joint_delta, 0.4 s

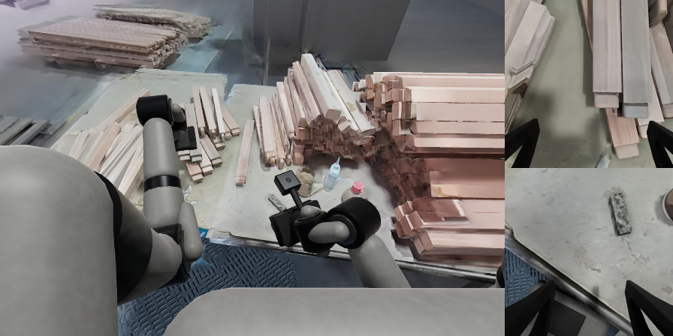R joints 22 20 -31 -149 14 83 19, 386 -21 89, 53 26 -80, 44 -90 0, 60. L joints -14 -3 15 -99 -3 80 -1, 623 289 117, 53 13 -84, 23 -97 0, 89. Torso joints 630. Base. Camera 62 61 602, 70 0 -71, 0 -100 1

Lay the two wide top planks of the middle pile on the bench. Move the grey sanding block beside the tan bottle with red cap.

R500500500500500500500501 B519496500
